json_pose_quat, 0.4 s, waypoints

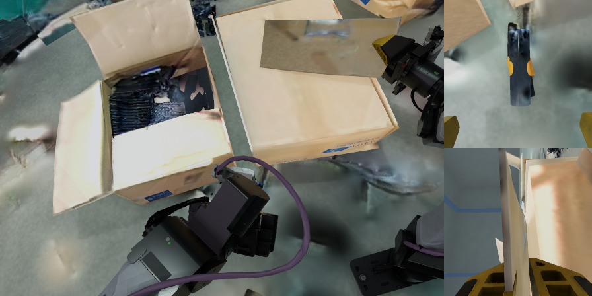R 391 -321 165, 93 37 -1, 0 -4 -100, 7. L 152 47 136, 36 -20 -91, -47 -88 1, 94. Camera 12 -3 720, 44 6 -90, -25 -95 -19
{"right": {"position": [0.391, -0.321, 0.165], "rotation": [0.575, -0.597, 0.387, -0.404], "gripper": 0.007}, "left": {"position": [0.152, 0.047, 0.136], "rotation": [0.055, 0.948, -0.237, 0.204], "gripper": 0.094}}

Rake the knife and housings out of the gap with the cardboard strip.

{"right": {"position": [0.382, -0.316, 0.156], "rotation": [0.583, -0.602, 0.379, -0.393], "gripper": 0.000}, "left": {"position": [0.151, 0.045, 0.127], "rotation": [0.047, 0.949, -0.234, 0.206]}}
